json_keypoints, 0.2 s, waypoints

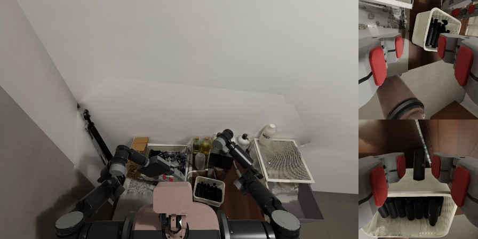R 401 -254 57, -17 6 -98, -31 -95 -1, 49. L 320 8 217, 1 -56 -83, -2 -83 56, 66. Camera -126 -27 1223, 69 2 -73, 0 -100 -2
{"right": {"points": [420.9, -261.8, 175.6, 411.6, -221.5, 57.8, 390.5, -287.4, 57.2]}, "left": {"points": [318.5, 76.0, 315.9, 318.9, -27.3, 241.2, 320.6, 44.0, 192.5]}}

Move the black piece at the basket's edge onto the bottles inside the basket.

{"right": {"points": [419.3, -261.6, 173.1, 410.6, -221.2, 55.2, 389.5, -287.1, 54.5]}, "left": {"points": [319.0, 75.8, 316.0, 318.8, -26.7, 240.7, 320.3, 43.4, 193.0]}}
